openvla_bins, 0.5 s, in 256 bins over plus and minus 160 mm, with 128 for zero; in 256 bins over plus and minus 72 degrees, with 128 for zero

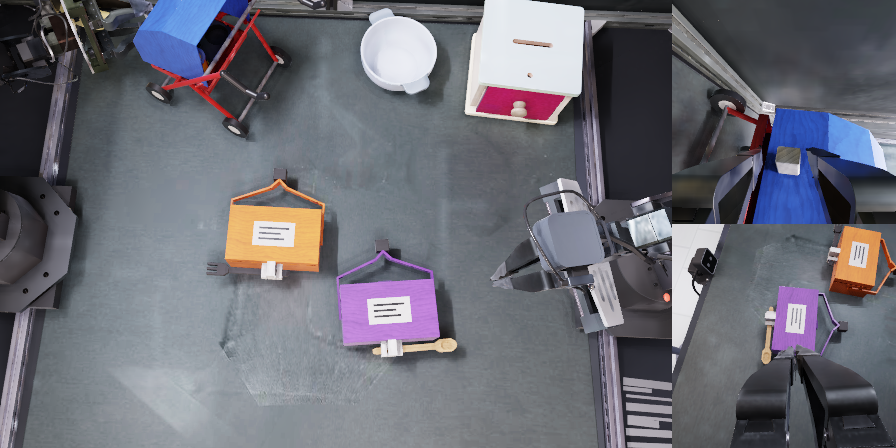R 181 61 684, -71 34 62, -22 -94 26, 0. L -283 -311 944, 87 -42 27, 12 -35 -93, 33. Camera 939, 1 -26 -97

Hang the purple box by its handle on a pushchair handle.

110 116 164 111 156 141 169 89 150 110 132 106 139 139
